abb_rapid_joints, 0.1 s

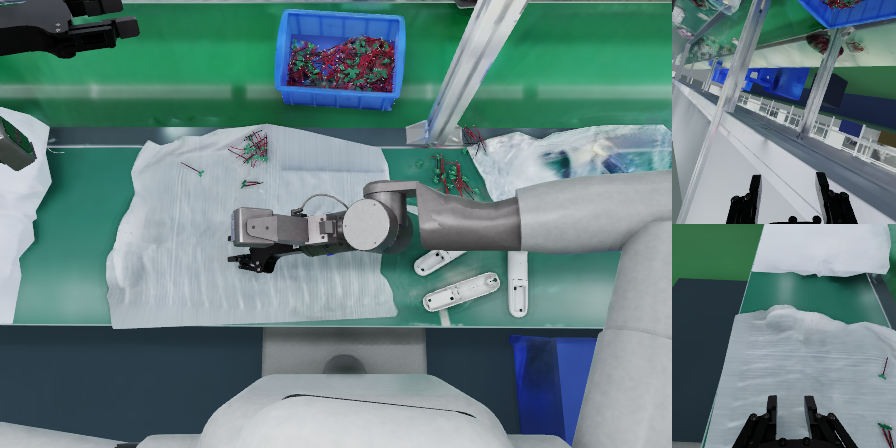R joints 82 25 -110 -111 70 13 3, 265 180 139, -4 85 -53, 100 5 0, 25. L joints -119 78 102 -89 86 -46 49, 460 246 447, 43 -83 -35, 76 54 -36, 51. Camera 152 13 854, 21 1 -98, 1 -100 -1
T_ROB_R: MoveAbsJ [81.6,25.0,-110.1,-110.5,69.8,12.8,2.5], vmax, fine, tool0;
T_ROB_R: g_MoveTo 25.2;
T_ROB_L: MoveAbsJ [-119.4,78.4,101.8,-89.3,86.2,-46.2,49.3], vmax, fine, tool0;
T_ROB_L: g_MoveTo 51.1;

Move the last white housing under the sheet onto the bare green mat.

Stop;
